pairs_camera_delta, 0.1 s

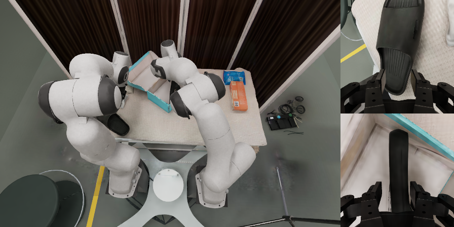R 19 -240 1285, 11 45 89, 99 6 -15, 40. L -325 -51 1104, -25 77 59, 45 -45 78, 36. Camera 1106, 2 -47 -88

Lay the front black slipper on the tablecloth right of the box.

R: position x=+1 y=+3 z=+9 grip=-4 | L: position x=+0 y=+0 z=+0 rotation rx=+0.1 ry=+0.0 rz=-0.1
